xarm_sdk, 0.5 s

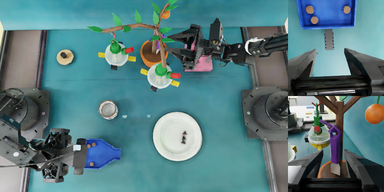R 221 -80 160, 20 98 1, 98 -20 0, 35. L -145 254 90, -1 -17 -99, -100 3 0, 47. Camera -138 11 796, 26 0 -97, -1 -100 0
right.set_servo_cartesian([221.2, -79.6, 159.6, -32.5, -89.5, -69.1])
right.set_gripper_position(464)
left.set_servo_cartesian([-144.7, 254.1, 89.6, 179.7, -9.6, -91.7])
left.set_gripper_position(615)

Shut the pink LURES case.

right.set_servo_cartesian([239.7, -133.6, 155.9, -160.6, -70.7, 46.6])
right.set_gripper_position(663)
left.set_servo_cartesian([-144.7, 254.2, 89.5, 179.7, -9.5, -91.7])
left.set_gripper_position(597)
